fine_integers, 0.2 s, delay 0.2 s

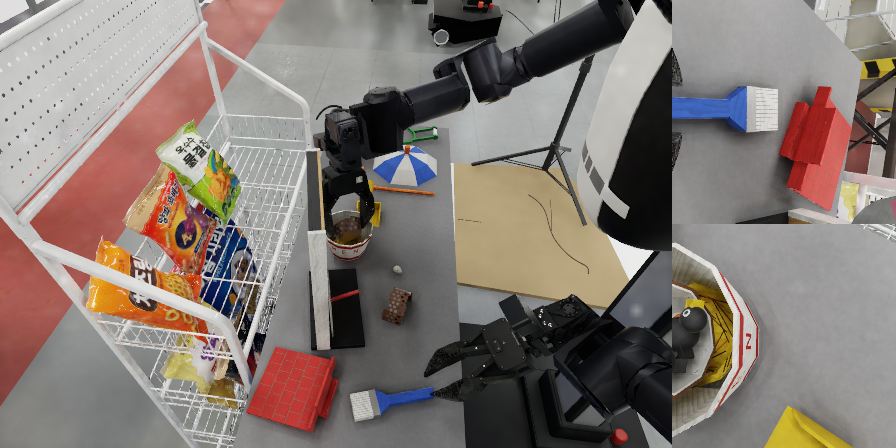R 496 -77 55, -9 20 -98, -87 -50 -2, 70. L 311 254 46, 78 25 -58, 30 -95 0, 35. Camera 433 588 763, 9 -69 -71, -99 -13 -1
49611,-7675,5496,-26022,15046,2727,6983,31097,25443,4583,-26404,-4103,-13605,3459

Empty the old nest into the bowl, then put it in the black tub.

49672,-7943,5680,-22787,16971,4855,2852,31094,25437,4576,-26412,-4082,-13599,3388
